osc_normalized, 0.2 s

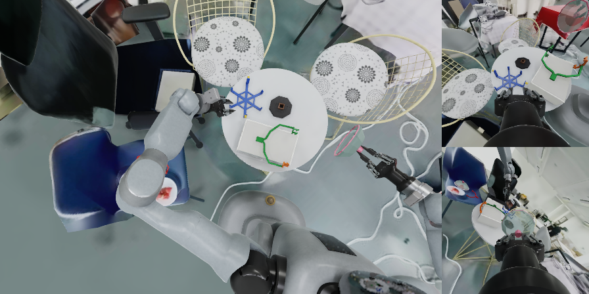R 428 -173 228, 58 71 -40, 73 -24 64, 23. L 526 338 116, 30 -55 -78, -87 -49 1, 35. Camera 221 327 1141, 12 2 -99, 20 -98 0

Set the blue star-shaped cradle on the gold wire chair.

[-0.023, -0.107, -0.052, -0.039, 0.031, -0.055, 1.00, 0.031, 0.042, -0.092, 0.059, 0.025, 0.050, 0.29]
